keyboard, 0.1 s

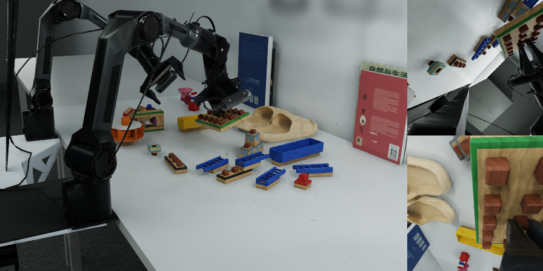R 48 328 1250, 8 88 46, -84 31 -45, 13. L -99 290 1363, 49 45 -75, 71 -70 5, 99. Camera 451, 0 30 95, 100 -1 0

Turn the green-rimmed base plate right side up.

R> a4 f5 w1 e2 j3 x13
